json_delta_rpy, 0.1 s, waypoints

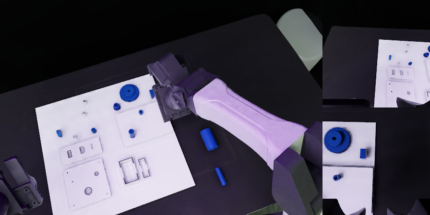R 421 -140 61, 40 0 -92, -4 -100 -2, 38. L 340 252 216, 74 1 -68, 1 -100 0, 74. Camera 157 10 761, 39 -16 -91, -40 -92 -1

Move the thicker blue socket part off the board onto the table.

{"right": {"position": {"x": 94.6, "y": 23.4, "z": 4.9}, "rotation": {"roll": -1.1, "pitch": -6.3, "yaw": 1.0}, "grip": 0.51}, "left": {"position": {"x": -0.1, "y": 0.0, "z": -0.3}, "rotation": {"roll": 0.0, "pitch": 0.1, "yaw": 0.0}}}
